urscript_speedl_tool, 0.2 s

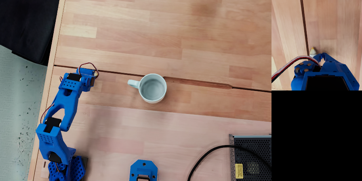R -204 837 142, 4 98 17, -21 17 -96, 0. Camera 853, -8 99 12, 100 8 0

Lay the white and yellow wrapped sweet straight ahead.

speedl(in_tool([0.001, 0.017, -0.069, 0.36, 0.00, 0.01]), a=5)
rq_move(222)
